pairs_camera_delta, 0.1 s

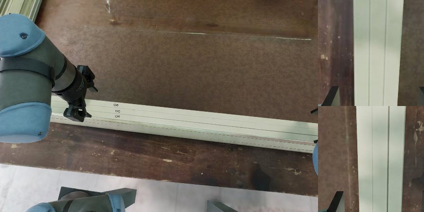R 413 55 540, 8 33 94, -14 94 -32, 74. L -200 -9 610, 8 33 94, 13 -94 32, 74. Camera 783, -8 -33 -94

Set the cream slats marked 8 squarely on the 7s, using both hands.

R: position x=+0 y=-1 z=-4 rotation rx=+0.1 ry=+0.0 rz=-0.1 grip=+1 | L: position x=-1 y=+0 z=-4 rotation rx=-0.1 ry=-0.1 rz=+0.0 grip=-1
